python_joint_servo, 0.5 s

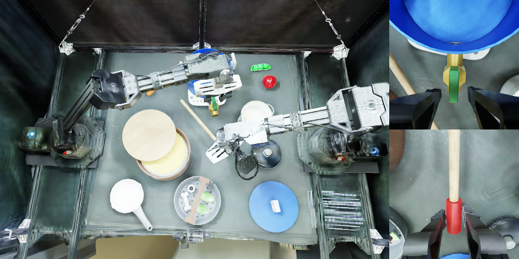R joints 3 11 15 0 63 -125, -19 -81 67, 0 -3 -100, 65 -76 3, 22. L joints 17 42 -44 0 92 -88, 143 -50 116, -1 2 -100, 23 -97 -2, 30. Camera -211 12 924, 29 1 -96, 2 -100 0
right.servo_j([0.059, 0.198, 0.270, -0.003, 1.101, -2.187])
right.gripper.move(0.022)
left.servo_j([0.303, 0.738, -0.773, -0.001, 1.608, -1.539])
left.gripper.move(0.030)

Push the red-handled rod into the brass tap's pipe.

right.servo_j([0.261, 0.141, 0.228, -0.010, 1.192, -1.773])
right.gripper.move(0.000)
left.servo_j([0.305, 0.721, -0.767, 0.002, 1.598, -1.545])
left.gripper.move(0.032)
